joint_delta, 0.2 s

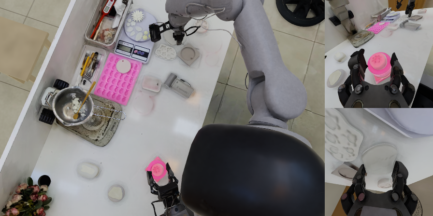R joints -154 38 96 -71 13 -24 26, 350 -536 9, -1 0 -100, 49 -87 0, 80. L joints 117 -58 -60 -109 100 -3 22, 234 42 89, 66 -74 -13, -74 -63 -21, 68. Camera 228 9 1235, 6 -17 -98, -94 -33 0

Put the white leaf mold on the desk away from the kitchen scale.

R499502501500502501500488 L500500500500500500500501
